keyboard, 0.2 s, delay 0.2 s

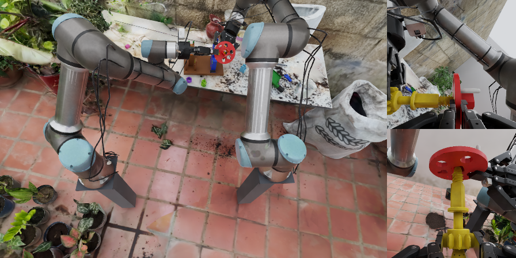R 148 754 860, -41 37 -84, -89 -35 28, 45. L 112 670 777, 100 5 1, 4 -73 -68, 9. Camera 944, 2 87 50, 100 -2 0

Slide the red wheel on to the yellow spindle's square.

R> x40 L> f5 w5 x9
